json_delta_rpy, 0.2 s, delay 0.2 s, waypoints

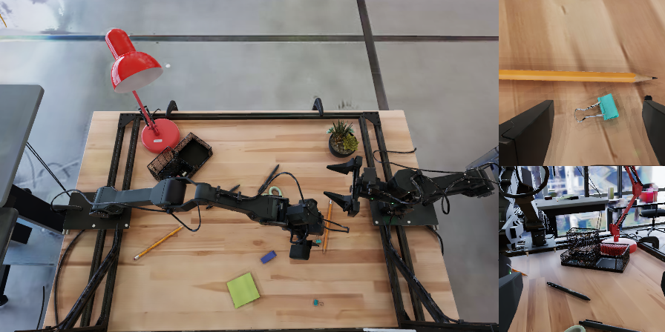R 30 -220 192, 24 97 1, 97 -24 -7, 80. L -94 -204 28, -18 -70 -70, -97 24 0, 49. Camera -305 23 1026, 42 -2 -91, -2 -100 1

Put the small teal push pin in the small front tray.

{"right": {"position": {"x": 0.0, "y": 0.1, "z": -0.7}, "rotation": {"roll": 0.1, "pitch": 0.0, "yaw": 0.0}}, "left": {"position": {"x": -1.0, "y": 0.1, "z": -7.9}, "rotation": {"roll": -0.1, "pitch": 0.0, "yaw": 0.0}}}
